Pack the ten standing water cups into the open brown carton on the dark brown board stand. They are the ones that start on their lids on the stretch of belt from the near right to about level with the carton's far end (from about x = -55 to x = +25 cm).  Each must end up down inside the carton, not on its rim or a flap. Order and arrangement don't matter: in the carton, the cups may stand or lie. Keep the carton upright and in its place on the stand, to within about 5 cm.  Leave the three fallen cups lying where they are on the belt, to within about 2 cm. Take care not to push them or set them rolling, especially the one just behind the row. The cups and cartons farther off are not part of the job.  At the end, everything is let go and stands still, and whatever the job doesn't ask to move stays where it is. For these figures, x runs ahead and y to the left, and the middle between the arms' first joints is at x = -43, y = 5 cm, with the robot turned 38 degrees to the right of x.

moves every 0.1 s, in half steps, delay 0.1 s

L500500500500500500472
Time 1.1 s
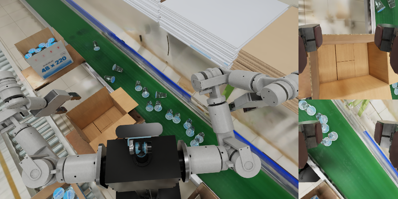C557 R613715370499595530600499504101e577663386 L377732393500586551576466556102e329698360

L504498501500502500472
L504498501e477486480
Le469484474
hold
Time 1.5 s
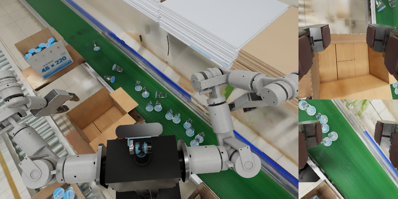C557 R613715370499595530600499504101e577663386 L377732393500586551576467556074e327697359

hold
hold
hold
hold
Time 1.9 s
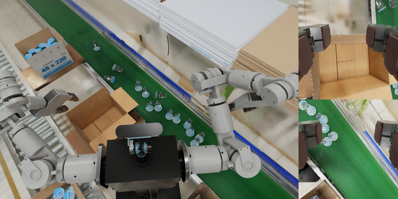C557 R613715370499595530600499504101e577663386 L376732393500586551576467556074e326696358

hold
hold
hold
hold
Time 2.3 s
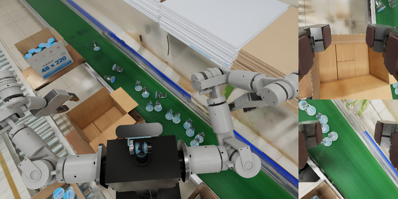C557 R613715370499595530600499504101e577663386 L377732393500586551576467556073e325696358

hold
hold
hold
hold
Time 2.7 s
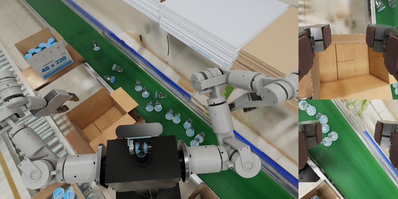C557 R613715370499595530600499504101e577663386 L377732393500586551576467556074e325696357

hold
hold
hold
hold
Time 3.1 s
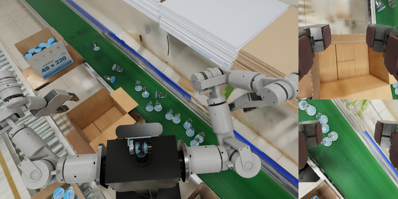C557 R613715370499595530600499504101e577663386 L377732393500586551576467556075e325696357

hold
hold
hold
hold
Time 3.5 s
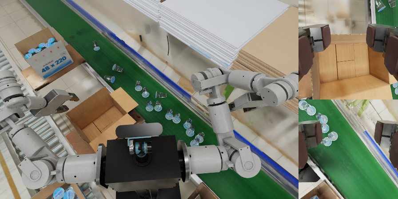C557 R613715370499595530600499504101e577663386 L377732393500586551576467556075e325696358

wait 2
L503498500500498497500e502498501
L512492504499494492500e505496504
L526482509498492486500e511494508
L536474512496488479500e516490512
L545468516494482475500e519488514
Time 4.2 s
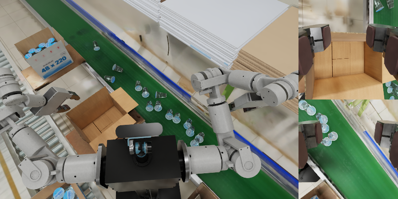C557 R613715370499595530600499504101e577663386 L380729394504587550570462560074e326695358

L554460521491478468500e524486518
L564454525488476463500e529486522
L567448528484472461500e533484522
L572444531480466457500e538480526
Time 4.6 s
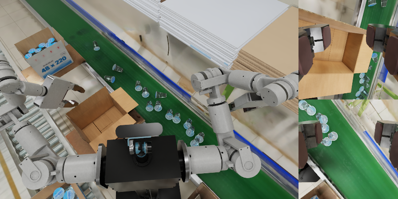C557 R613715370499595530600499504101e577663386 L392720399518587545546452575074e332692362

L576442535475464456500e542478527
L577442538472462457500e545478526
L577442541468458456500e548478526
L578446543462456457500e552476524
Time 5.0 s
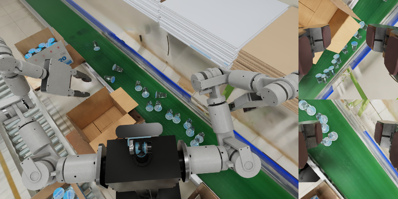C557 R613715370499595530600499504101e577663386 L408708407535586537505459591074e341688368

L578454546456454459500e555476524
L576462549452450461500e559476522
L574472548451448466500e560478520
L572482547447450470500e561476519
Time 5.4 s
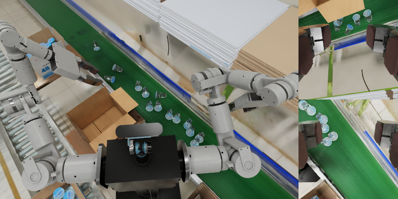C557 R613715370499595530600499504101e577663386 L424698418549583525461496592074e352683373

L569496545442450474500e562476514
L566510542441448478500e563478513
L564522538442448484500e563480510
L562534531441450488500e562480507
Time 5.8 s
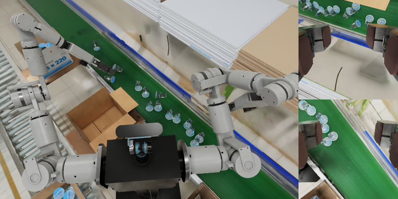C557 R613715370499595530600499504101e577663386 L438698428558581511431540561074e365679376

L558544523442452494500e564478505
L554554518443452499500e560480503
L547562510443454502500e557482501
L542566501446456505500e554486501
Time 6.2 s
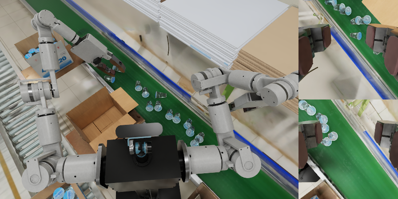C557 R613715370499595530600499504101e577663386 L450709434559581498420559508074e378675377

L539570492450458507500e551492498
L534570485453462510500e547494498
L528566479459468512500e544490498
L517566480463470512500e540496497
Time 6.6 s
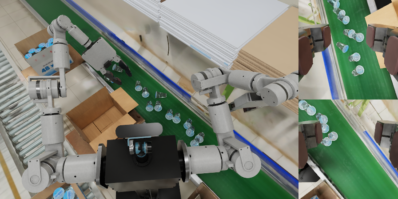C557 R613715370499595530600499504101e577663386 L458725431556581484422546458074e389673377

L516556479469474512500e532498497
L512546477474478511500e531494496
L510536480478484509500e528494496
L506526485485488506500e528494496
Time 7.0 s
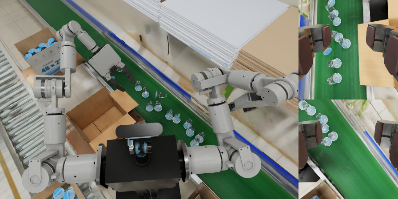C557 R613715370499595530600499504101e577663386 L460735428553582478427530438074e394672376

L504514491490494503500e523500500
L502504497e519504502
Le513506502
Le509506502
